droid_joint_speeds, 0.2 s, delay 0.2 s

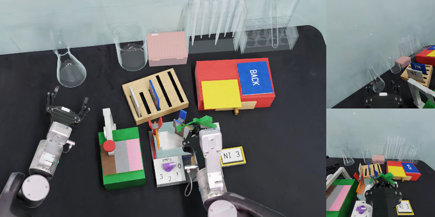R joints 22 32 -62 -109 45 8 -58, 483 -63 138, 96 11 -27, 11 -99 0, 0. L joints -11 35 25 -81 -15 -8 2, 579 251 128, 96 -26 -8, -27 -89 -36, 69. Camera 96 35 1084, 42 -2 -91, -4 -100 0

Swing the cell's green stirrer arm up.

[-0.08, 0.44, 0.20, -0.16, 0.19, -0.11, 0.22, 1.00, 0.00, 0.00, 0.00, 0.00, 0.00, 0.00, 0.00, 0.00]
